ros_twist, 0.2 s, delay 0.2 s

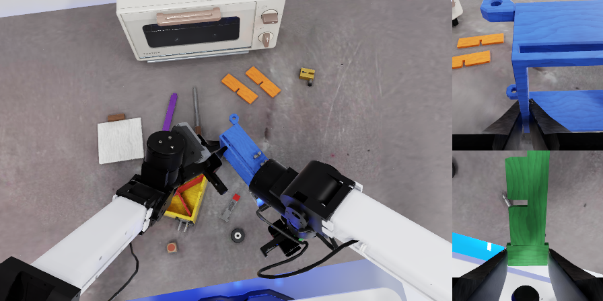R 209 -141 107, -8 -13 -99, 42 -91 9, 37. L 413 -18 77, 46 -73 -50, -86 -50 -7, 6. Camera 153 10 764, 34 -4 -94, -14 -99 0

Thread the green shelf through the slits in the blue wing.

right_twist: {linear: {x: 0.012, y: 0.002, z: 0.005}, angular: {x: -0.04, y: 0.07, z: 0.02}}
right_gripper: {position: 0.025}
left_twist: {linear: {x: 0.009, y: 0.007, z: 0.001}, angular: {x: 0.01, y: 0.00, z: 0.05}}
left_gripper: {position: 0.000}
